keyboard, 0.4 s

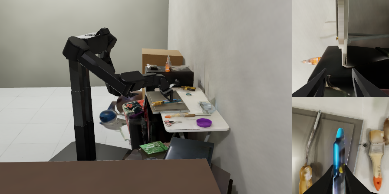R 169 688 1825, 41 90 13, 30 0 -95, 19. L -67 756 2209, 100 0 0, 0 100 0, 44. Camera 884, 0 34 94, 100 0 0

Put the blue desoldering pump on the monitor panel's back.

R> d1 f19 w11 x19 L> z2
